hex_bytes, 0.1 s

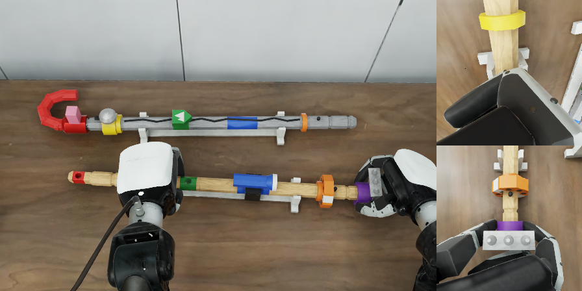R 240 811 326, -46 89 1, 5 2 100, 35, tips -5 128 181, -7 181 177, -16 123 109, -30 128 112, -51 130 118. L -63 811 345, 34 94 10, 12 -15 98, 22, tips 46 141 167, 43 180 163, 39 129 100, 54 130 101, 76 130 103. Camera 844, 0 89 46, 100 0 0

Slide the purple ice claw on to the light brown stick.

8208008127E8805829FFF8008008008008008008008008008008008008008008007EF7FF814800800800FFF800800800800800800800800800800800800800800800
